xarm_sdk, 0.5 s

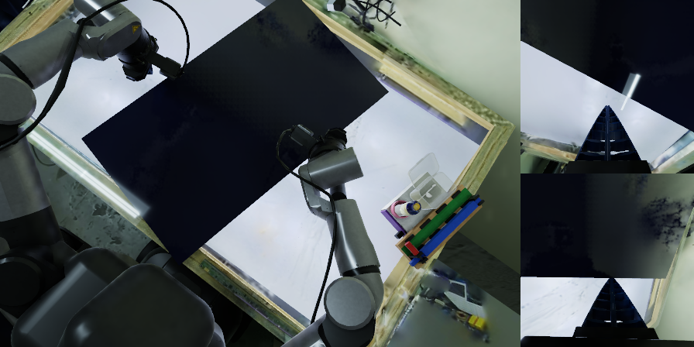R 609 -89 28, 52 11 -85, 85 7 53, 0. L 461 442 58, 10 5 -99, -96 -27 -11, 0. Camera 249 -66 927, 18 9 -98, 60 -80 4
right.set_servo_cartesian([609.0, -89.1, 27.9, 148.1, -3.4, 96.7])
right.set_gripper_position(0)
left.set_servo_cartesian([460.6, 441.8, 57.8, -173.7, 1.3, -74.4])
left.set_gripper_position(0)

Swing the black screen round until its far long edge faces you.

right.set_servo_cartesian([609.1, -92.4, 43.7, 147.9, -3.4, 96.5])
left.set_servo_cartesian([460.6, 441.9, 57.8, -173.7, 1.3, -74.4])
